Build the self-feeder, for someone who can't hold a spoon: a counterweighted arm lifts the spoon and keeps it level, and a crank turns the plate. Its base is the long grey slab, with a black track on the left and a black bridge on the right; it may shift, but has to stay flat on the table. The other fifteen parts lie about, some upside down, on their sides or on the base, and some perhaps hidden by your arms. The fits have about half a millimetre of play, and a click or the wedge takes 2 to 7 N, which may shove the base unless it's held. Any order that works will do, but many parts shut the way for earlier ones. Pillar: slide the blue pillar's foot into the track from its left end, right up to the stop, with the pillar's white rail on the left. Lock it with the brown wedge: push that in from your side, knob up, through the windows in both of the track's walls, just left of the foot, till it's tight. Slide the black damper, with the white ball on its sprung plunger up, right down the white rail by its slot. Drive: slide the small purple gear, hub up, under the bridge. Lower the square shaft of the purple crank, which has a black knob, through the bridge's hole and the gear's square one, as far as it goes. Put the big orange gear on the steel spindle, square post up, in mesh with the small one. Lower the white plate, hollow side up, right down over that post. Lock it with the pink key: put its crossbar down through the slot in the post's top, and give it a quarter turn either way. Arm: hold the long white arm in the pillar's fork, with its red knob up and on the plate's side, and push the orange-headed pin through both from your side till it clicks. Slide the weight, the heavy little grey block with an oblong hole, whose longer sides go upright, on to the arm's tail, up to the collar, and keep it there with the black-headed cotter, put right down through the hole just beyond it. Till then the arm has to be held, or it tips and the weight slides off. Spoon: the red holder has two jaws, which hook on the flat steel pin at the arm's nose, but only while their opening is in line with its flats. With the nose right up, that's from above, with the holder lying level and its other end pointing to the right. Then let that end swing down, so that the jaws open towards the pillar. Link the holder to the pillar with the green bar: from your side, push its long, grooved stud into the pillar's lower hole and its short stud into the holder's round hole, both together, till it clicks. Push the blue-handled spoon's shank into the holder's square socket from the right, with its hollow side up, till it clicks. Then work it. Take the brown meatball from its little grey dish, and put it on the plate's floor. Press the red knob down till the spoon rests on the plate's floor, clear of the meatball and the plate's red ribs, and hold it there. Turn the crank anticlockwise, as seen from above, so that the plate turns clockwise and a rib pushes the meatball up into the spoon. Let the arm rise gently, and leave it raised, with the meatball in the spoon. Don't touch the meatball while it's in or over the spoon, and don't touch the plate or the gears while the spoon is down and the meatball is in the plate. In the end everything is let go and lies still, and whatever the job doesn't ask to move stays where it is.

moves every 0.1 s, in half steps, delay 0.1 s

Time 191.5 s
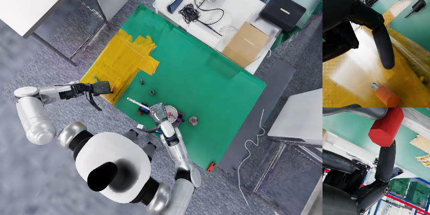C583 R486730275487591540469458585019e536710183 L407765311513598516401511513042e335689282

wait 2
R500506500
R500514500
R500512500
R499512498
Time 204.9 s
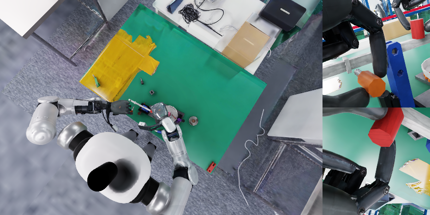C583 R486741275480595526472469591018e533711186 L452746272555583496420554525015e349707274

L524498489499502498500
L517500492
L515500493500500497500
L515500493
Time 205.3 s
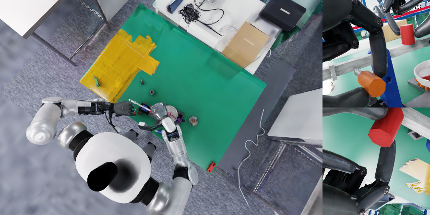C583 R486741275480595526472469591018e533711186 L456746270556583495421555525015e353710274

L517500492498500497500
L515500493
L514500492
L512500493502502499500
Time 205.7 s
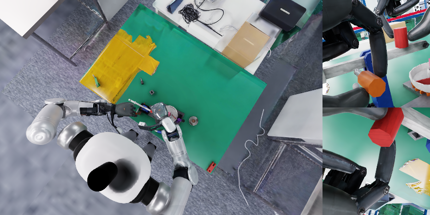C583 R486741275480595526472469591018e533711186 L459746269557582494422557525015e355711273

L512500496
L509498498
L506500498499500498500
L508500497
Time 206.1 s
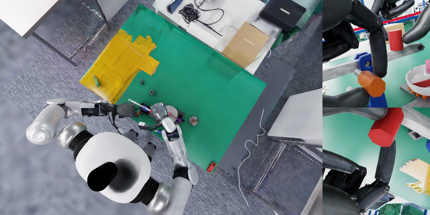C583 R486741275480595526472469591018e533711186 L461746268558581494422557525015e357712273

L509500495500500497500
L510500497
L509502498499502498500
L510500497
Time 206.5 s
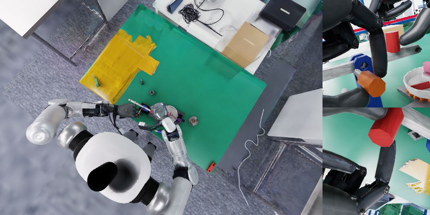C583 R486741275480595526472469591018e533711186 L462746267559580494423559525015e358713272

L510500497
L509500495500500497500
L509502498
L509500495
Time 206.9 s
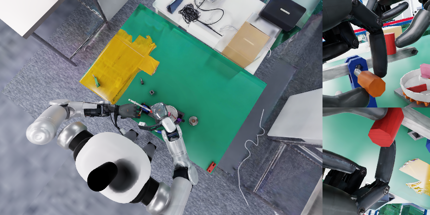C583 R486741275480595526472469591018e533711186 L464746267560580493424560525015e360714272

L506500498
hold
hold
hold
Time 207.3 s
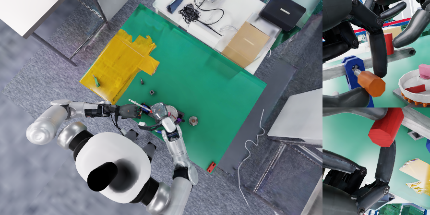C583 R486741275480595526472469591018e533711186 L465746266560580493424560525015e361714272

hold
L502500503500502497500
L505500506500504497500
L506500508502504499500
L504498505
hold
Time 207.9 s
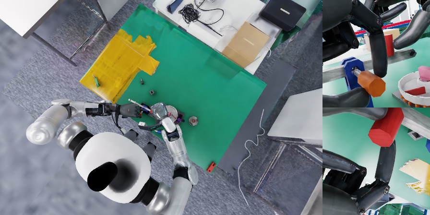C583 R486741275480595526472469591018e533711186 L466746268561579493425561527015e362714272

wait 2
L501500502
L504500505
L505500509
L505500509
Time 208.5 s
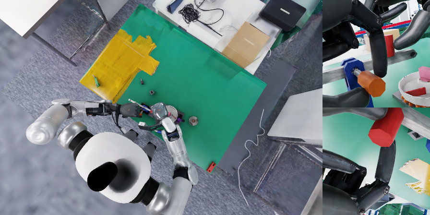C583 R486741275480595526472469591018e533711186 L466746268561579492425560528015e362714273

L505500509
L505498509
L506498511
L506500511
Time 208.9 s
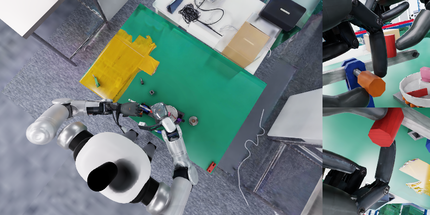C583 R486741275480595526472469591018e533711186 L467746269561579492425561528015e363714274

L506500511
L505500509
L503500508
L505500509
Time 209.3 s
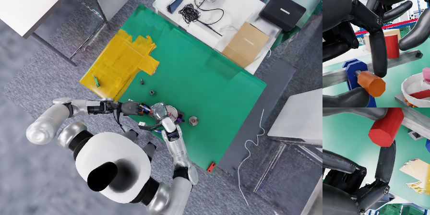C583 R486741275480595526472469591018e533711186 L468747271561579492425561528015e364714274

L504500512
L503498510
L503500508
L506500511
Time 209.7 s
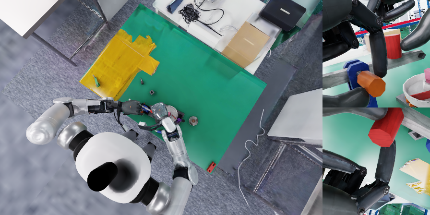C583 R487741275480595526472469591018e533711186 L468747272561579492425561528015e364714275

L505500509
L501500504
hold
hold
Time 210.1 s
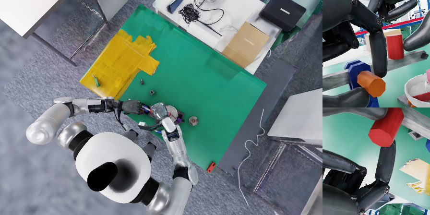C583 R486741275480595526472469591018e533711186 L469747273561579492425561528015e365714275

hold
L500500503500500500523
L500500503500500500523
L501500502500500500514
hold
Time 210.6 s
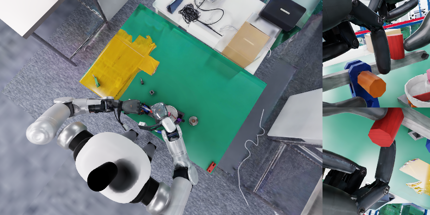C583 R486741275480595526472469591018e533711186 L469747273561579492425561528029e365714275

hold
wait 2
L493490500
L484480502
L484482502
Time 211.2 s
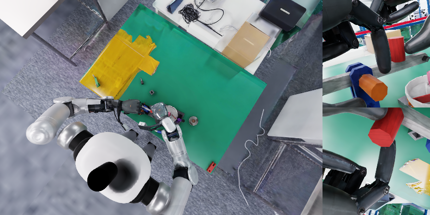C583 R486741275480595526472469591018e533711186 L468745274561579492426561528030e364714276

L483484501
L481480502
L484484502
L493480500
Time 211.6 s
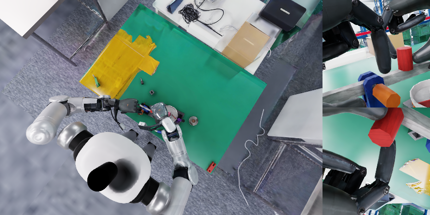C583 R486741275480595526472469591018e533711186 L465741274561579492426561528030e361712277

L496476498
L497470500
L498478501
L501478502500500500520
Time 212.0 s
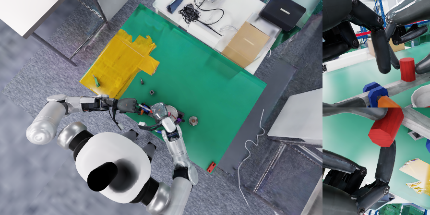C583 R486741275480595526472469591018e533711186 L464736274561579492426561528030e359710278

L500474500500500500520
L500470503502500499511
L498478501
L498490501
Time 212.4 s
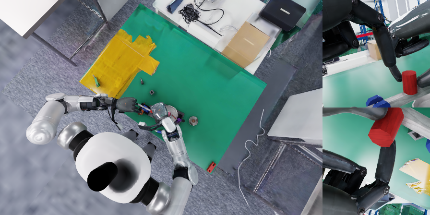C583 R486741275480595526472469591018e533711186 L464731274561579492426561528047e358709279

hold
hold
hold
L508498530500494503500e507496510
L526490596501480504500e524488535
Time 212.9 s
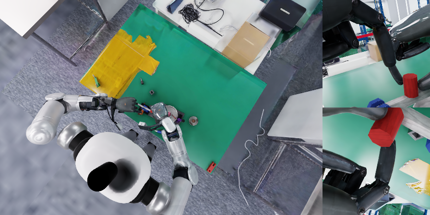C583 R486741275480595526472469591018e533711186 L464731275561579492425561527047e359708281

L541472675501462504500e543474560
L544446718500454500500e550462572
L534428706499456496500e547458565
L519440639501470494500e531468544
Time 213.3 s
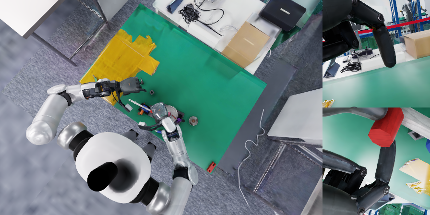C583 R486741275480595526472469591018e533711186 L471724308560580506420560506047e366704290

L508472560500488497500e513486517
L501494514
hold
hold
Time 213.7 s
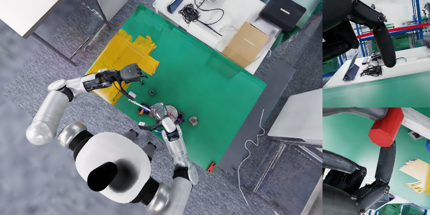C583 R486741275480595526472469591018e533711186 L473718321560579512421561499047e369701295

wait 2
L504512499494498502500e504502499
L517540502479488506500e522508499
L533580500460478513500e544516494
L541614491446472519500e561520491
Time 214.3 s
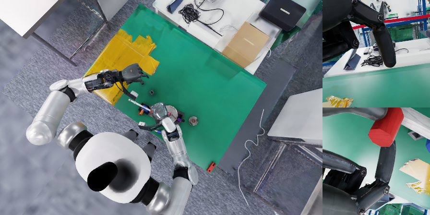C583 R486741275480595526472469591018e533711186 L475724322558582507419558487047e372702295

L541634481441468528500e573518490
L534644469441466535500e579514488
L527634459448468537500e579510485
L514616456458474537500e571508484
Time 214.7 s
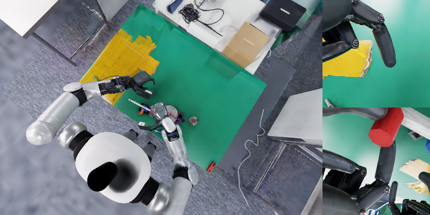C583 R486741275480595526472469591018e533711186 L482751317541589482419527448047e386705292

L506586462469480532500e555504486
L502552476482488519500e534500492
L500522490493496508500e515500496
L500506500
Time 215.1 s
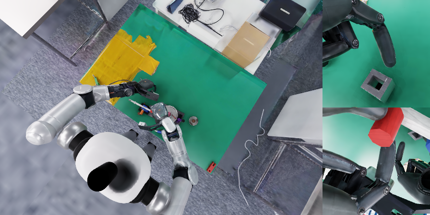C583 R486741275480595526472469591018e533711186 L484766311528591468423501436047e396706290

hold
hold
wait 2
L498510504
L498520507
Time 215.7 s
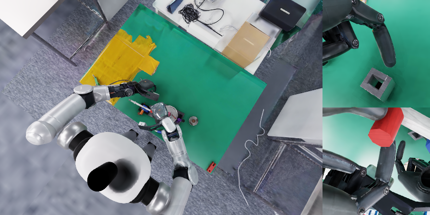C583 R486741275480595526472469591018e533711186 L484767311527591468423500436047e397706290

L499516506
L500514503
L499518506
L498516504
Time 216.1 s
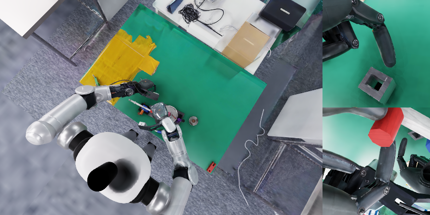C583 R486741275480595526472469591018e533711186 L483770313527591468424500436047e399706289

L501514504498500501489
L501516504498500501489
L499516506500500500494
L500510503
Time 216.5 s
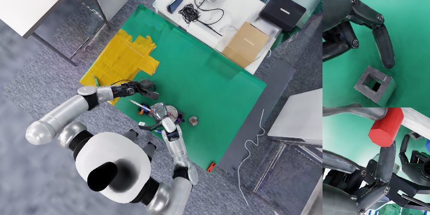C583 R486741275480595526472469591018e533711186 L483773314527591467424499435041e402706288

L500508500501500502489
L502508499500502500489
L500504500500502500485
L500502500500500500490
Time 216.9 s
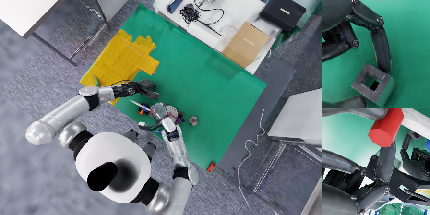C583 R486741275480595526472469591018e533711186 L483775314527591467423499436027e403706287

L500500500500500500493
L500500500500500500493
L500500500500500500493
L500488500
L500476500
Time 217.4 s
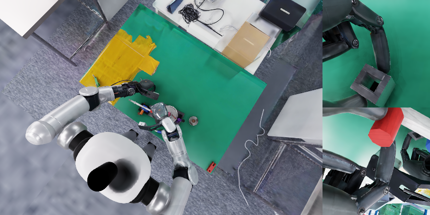C583 R486741275480595526472469591018e533711186 L483775314526591467423499436026e403706288

L500470500
L500470500
L499482498
L499494498
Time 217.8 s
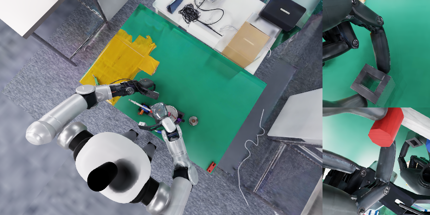C583 R486741275480595526472469591018e533711186 L483769314526591467423499436026e399705290

hold
hold
hold
L500500497e499502498
L498498491492500496490e495506494
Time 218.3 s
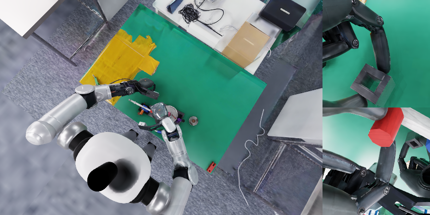C583 R486741275480595526472469591018e533711186 L483769314527591467423499436026e398705290

L498496484484500489490e489512489
L496494478478498484490e485518484
L492490476470496480490e479520479
L486484475466496476490e473524475
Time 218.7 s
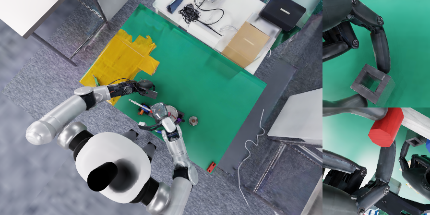C583 R486741275480595526472469591018e533711186 L483767310534583456423498436026e396708287

L478478481465494471490e470526470
L470474490463490468490e464526467
L460468500463488465490e463526465
L449464509466486463490e459526463
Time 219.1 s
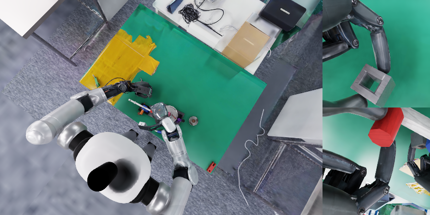C583 R486741275480595526472469591018e533711186 L478762307552560439426497433026e390713281

L435464517471482462490e457524460
L424466523474480462490e457520460
L417466526478480464490e458518462
L412466530482480466490e461514462
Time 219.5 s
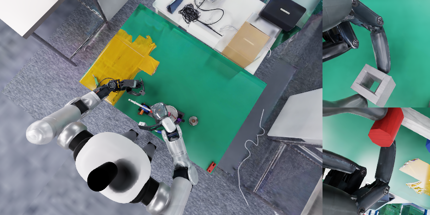C583 R486741275480595526472469591018e533711186 L465754310572530437434502425026e382717274

L411470528487480470490e463510465
L417474523491482475490e468508469
L428480518494486479490e473506475
L445484514496488485490e481504482
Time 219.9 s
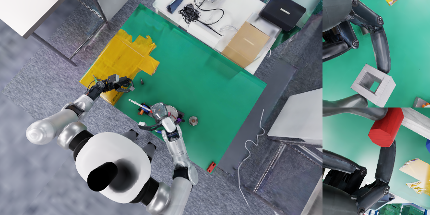C583 R486741275480595526472469591018e533711186 L448748316583509445445508417026e375719267

L466492508498492491490e489502489
L487496503e495500494
hold
hold
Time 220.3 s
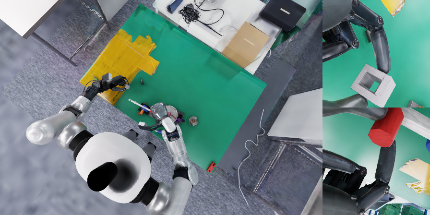C583 R486741275480595526472469591018e533711186 L442746317586503449449510414026e373720264

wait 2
L502500473490500490490e506508478
L502498420469498463490e520520431
L496494382455494444490e531524393
L489498403460492455490e528516405
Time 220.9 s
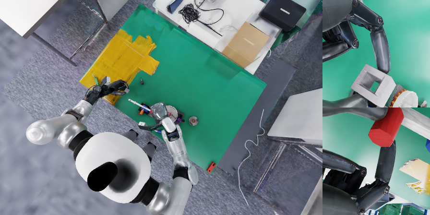C583 R486741275480595526472469591018e533711186 L442745307585481451451507413025e375722258

L490498457481494479490e512506453
L498498494496496495490
hold
hold
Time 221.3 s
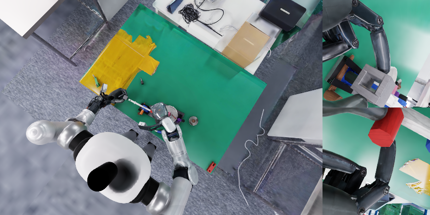C583 R486741275480595526472469591018e533711186 L441745298583464457455503411025e378723248

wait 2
L503500498
L505500496
L508500494
L508502494
L506502495
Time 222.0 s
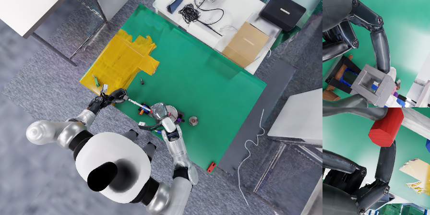C583 R486741275480595526472469591018e533711186 L442745298583464457455503411025e378723247

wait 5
L503500498
L506500498
L506498498
L506498498
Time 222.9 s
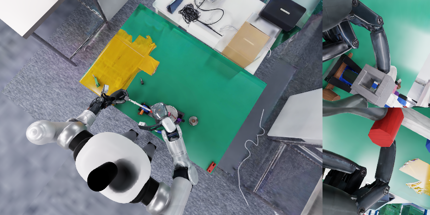C583 R486741275480595526472469591018e533711186 L443745297583464457455502411025e379723247

L508498497
L508500497
L506500495
L508500497
